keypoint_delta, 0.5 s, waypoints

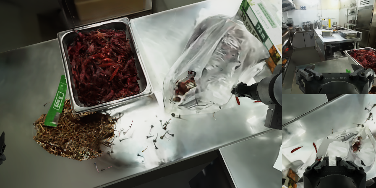R 294 776 363, -12 91 40, -98 -17 11, 19. L -401 680 209, -3 27 96, 100 2 2, 102. Camera 928, 0 91 42, 100 0 0

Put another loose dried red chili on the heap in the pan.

R554554493508493516498495507
